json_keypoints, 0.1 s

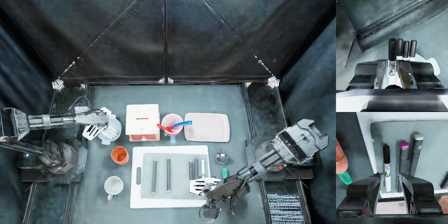R -99 -157 61, 31 5 -95, 5 100 7, 21. L 137 322 88, 23 38 -90, 87 -50 1, 12. Camera -239 -4 1061, 42 -1 -91, -1 -100 0
{"right": {"points": [-135.6, -163.1, 174.7, -99.9, -177.5, 59.2, -98.0, -137.0, 61.9]}, "left": {"points": [109.0, 276.1, 195.6, 150.8, 313.8, 88.4, 123.3, 329.6, 88.0]}}

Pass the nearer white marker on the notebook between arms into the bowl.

{"right": {"points": [-135.9, -165.0, 171.5, -99.9, -180.0, 56.3, -98.0, -140.4, 58.6]}, "left": {"points": [108.5, 277.4, 194.1, 145.0, 318.8, 87.1, 127.7, 328.9, 86.9]}}
